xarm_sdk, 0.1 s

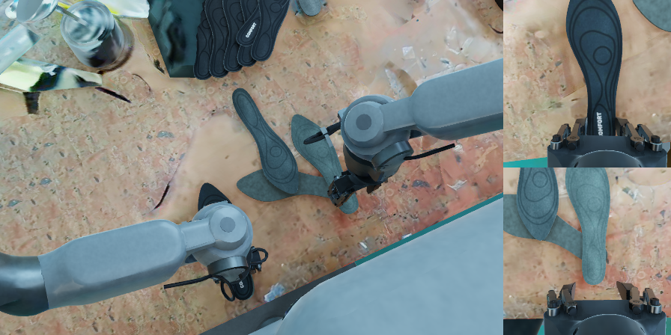R 214 -233 71, -16 2 -99, -1 -100 -2, 64. L 176 27 31, -13 1 -99, -15 -99 2, 42. Camera 122 25 1130, 21 -10 -97, -42 -91 0
right.set_servo_cartesian([214.0, -232.7, 70.7, -178.8, 9.5, -0.2])
right.set_gripper_position(610)
left.set_servo_cartesian([175.5, 26.8, 31.0, 179.1, 7.7, -8.8])
left.set_gripper_position(400)

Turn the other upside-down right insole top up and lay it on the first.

right.set_servo_cartesian([213.7, -232.8, 70.5, -178.9, 9.5, -0.2])
right.set_gripper_position(623)
left.set_servo_cartesian([174.8, 26.3, 21.5, 179.4, 8.5, -8.2])
left.set_gripper_position(199)
